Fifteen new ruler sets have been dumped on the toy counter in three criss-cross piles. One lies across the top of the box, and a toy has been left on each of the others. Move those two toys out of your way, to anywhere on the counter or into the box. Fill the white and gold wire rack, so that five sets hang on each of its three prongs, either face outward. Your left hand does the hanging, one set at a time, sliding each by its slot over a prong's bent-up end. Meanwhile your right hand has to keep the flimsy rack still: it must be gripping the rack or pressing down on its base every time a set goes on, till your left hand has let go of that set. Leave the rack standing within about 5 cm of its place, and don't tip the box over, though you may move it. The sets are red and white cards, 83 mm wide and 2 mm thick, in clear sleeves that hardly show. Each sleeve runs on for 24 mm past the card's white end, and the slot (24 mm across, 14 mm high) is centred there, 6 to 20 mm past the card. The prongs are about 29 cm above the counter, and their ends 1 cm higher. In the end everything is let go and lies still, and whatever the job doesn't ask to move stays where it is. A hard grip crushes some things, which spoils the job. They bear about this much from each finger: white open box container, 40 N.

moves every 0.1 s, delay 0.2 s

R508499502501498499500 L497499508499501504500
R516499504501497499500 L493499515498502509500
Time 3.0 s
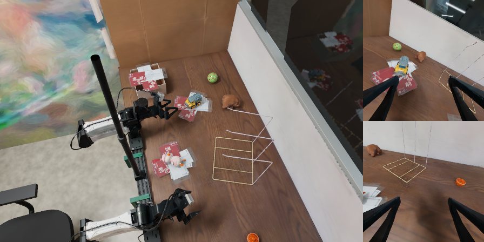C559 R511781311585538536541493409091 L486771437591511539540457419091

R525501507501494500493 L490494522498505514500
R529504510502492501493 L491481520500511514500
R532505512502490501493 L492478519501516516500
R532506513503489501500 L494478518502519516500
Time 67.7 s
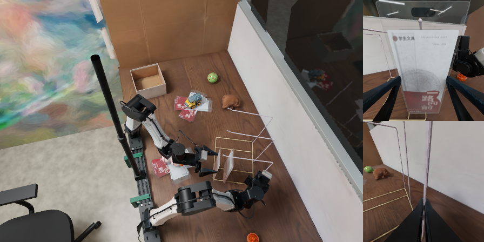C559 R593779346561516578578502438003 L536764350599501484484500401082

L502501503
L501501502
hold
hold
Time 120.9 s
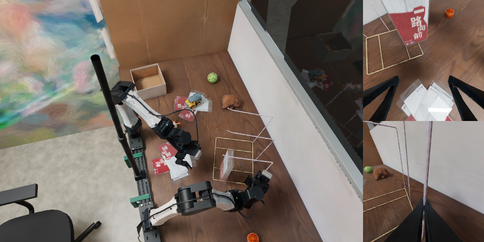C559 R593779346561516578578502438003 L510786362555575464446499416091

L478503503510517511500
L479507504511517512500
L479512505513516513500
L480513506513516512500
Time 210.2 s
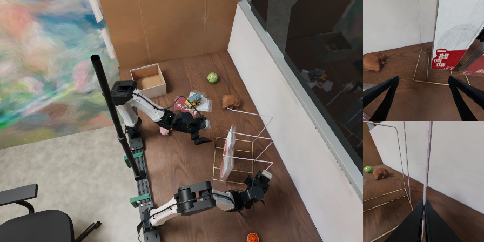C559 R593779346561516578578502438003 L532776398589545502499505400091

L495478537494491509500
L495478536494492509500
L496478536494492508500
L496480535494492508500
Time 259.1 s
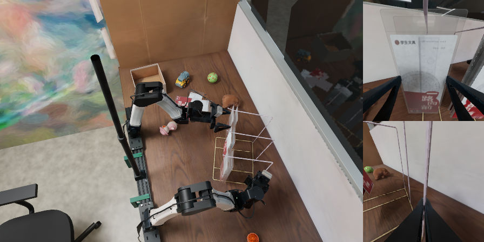C559 R593779346561516578578502438003 L558765408599503487487498401082

L508500498
L505500499
L502500499
hold
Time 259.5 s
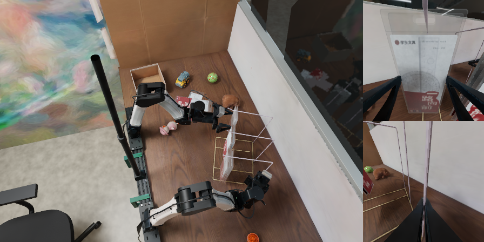C559 R593779346561516578578502438003 L560766408599502487487498401082

hold
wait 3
L501500499500500500514
L501500499500500500510
L500500499500500500507
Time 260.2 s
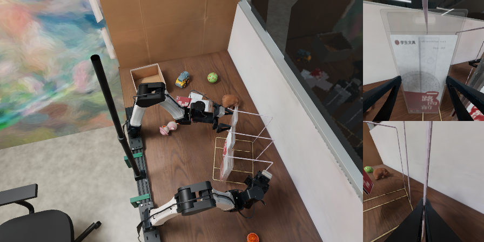C559 R593779346561516578578502438003 L561766408599502487487498401084

L500502500
L491502501
L482502502
L469502504
L458497505
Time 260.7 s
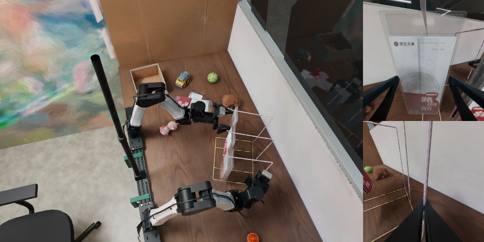C559 R593779346561516578578502438003 L560767408599503487487498401091

L459492511501501504500
L464496517502502511500
L470502526503502516500
L472504527504503517500
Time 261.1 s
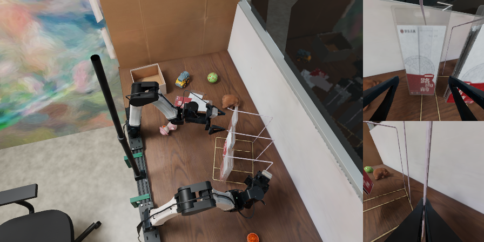C559 R593779346561516578578502438003 L549770410598514488488497401091

L475506527505505518500
L480501527505506517500
L486493528506506514500
L488491528506507513500
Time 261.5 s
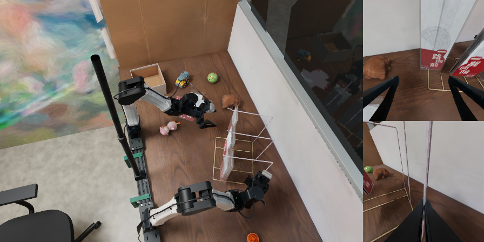C559 R593779346561516578578502438003 L539779421589545489491494401091

L488494530507507513500
L489497531507507514500
L490503532507507516500
L491511533506507518500
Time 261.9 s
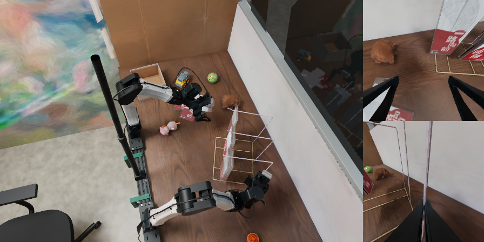C559 R593779346561516578578502438003 L534781430577563488490494401091

L491513534506507518500
L491513536507507518500
L491514537507506518500
L491515539508506519500
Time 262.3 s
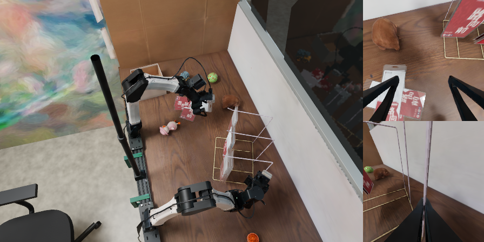C559 R593779346561516578578502438003 L529787441554583487487493401091

L489518540508505520500
L489519541509505520500
L488520541509504521500
L488521539508504521500
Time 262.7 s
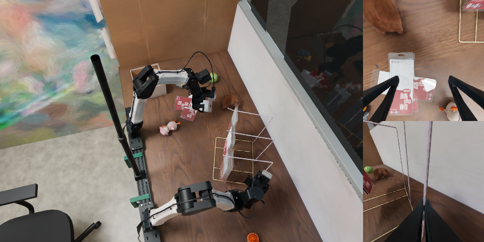C559 R593779346561516578578502438003 L526793451530595489484494401091

L491514529507503514500
L491515526506503512500
L490513523505502512500
L491515523504501513500
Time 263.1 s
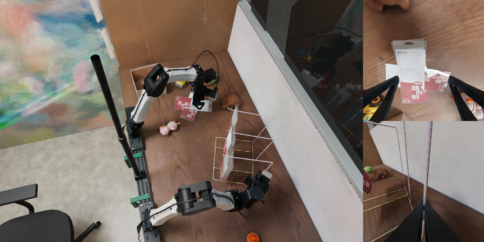C559 R593779346561516578578502438003 L524798459512599494482496402091

L491513519503501510500
L493512515503501505500
L494510511
L494510508
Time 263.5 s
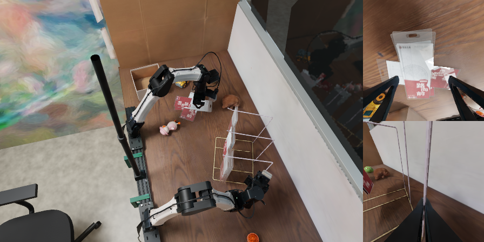C559 R593779346561516578578502438003 L522802464500600497481497402091

L493513506
L490516505498500502500
L488518504498500503500
L488519503497499504500
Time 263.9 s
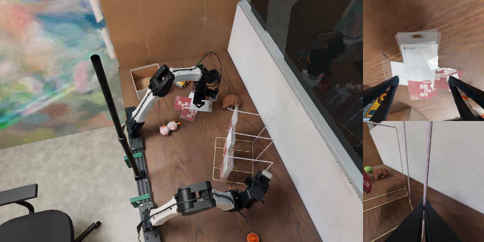C559 R593779346561516578578502438003 L523803465501600500480500402091

L489516501498500503500
L490513501498500503500
L490510501498500503500
L490508501498500502500
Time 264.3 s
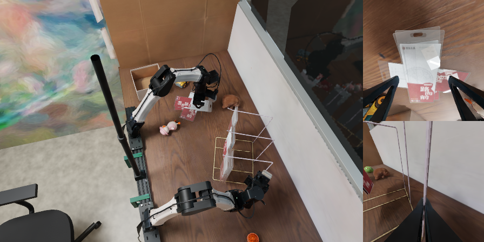C559 R593779346561516578578502438003 L523806466500600499480500402091

L490508501498500502500
L490508501498500503500
L493506501
L495504500
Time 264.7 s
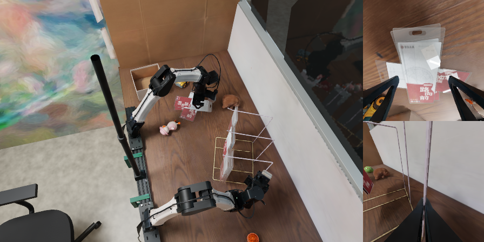C559 R593779346561516578578502438003 L521807466499600499480499402091

L497503499
L498502499
hold
hold
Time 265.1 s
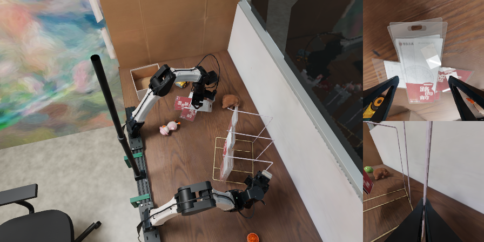C559 R593779346561516578578502438003 L520808466498600498480498402091

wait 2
L498504503
L495507506
L493511506
L495511505500499499500
L497509503
L499507501
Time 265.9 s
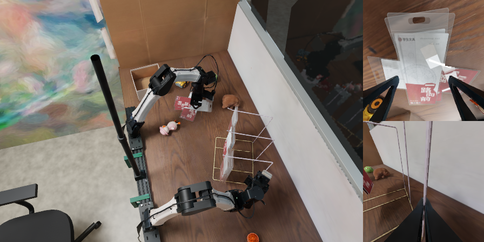C559 R593779346561516578578502438003 L518810468498600498481498402091

L501507500
L501506500
L500507499
L501508499
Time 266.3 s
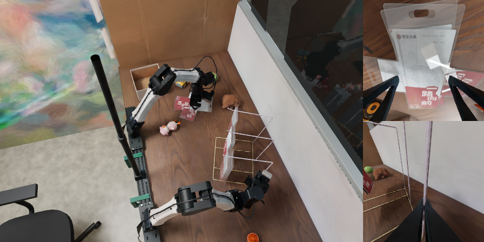C559 R593779346561516578578502438003 L518813469498600498482498402091

L501506500
L501504499
L501504499
L500503499
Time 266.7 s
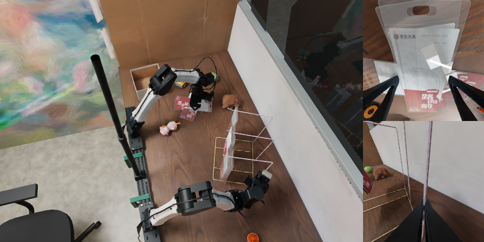C559 R593779346561516578578502438003 L518814469499600498481498402091

L500503499
L500504499
L500503499
L500503499
L500503499
L500503499
